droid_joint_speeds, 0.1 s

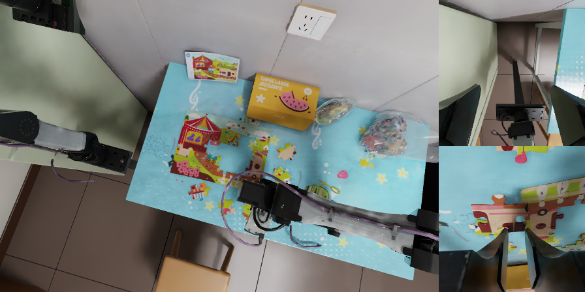R joints 89 81 48 -56 0 -83, 40 -179 53, 0 4 -100, 14 99 4, 21. L joints 11 86 110 -86 6 9, 281 442 303, 48 -2 -88, 1 -100 2, 87. Camera -10 -35 832, 18 5 -98, 26 -97 0

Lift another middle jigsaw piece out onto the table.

[0.11, -0.11, -0.27, 0.14, 0.00, 0.31, 0.82, 0.00, 0.00, 0.00, 0.00, 0.00, 0.00, 0.00]
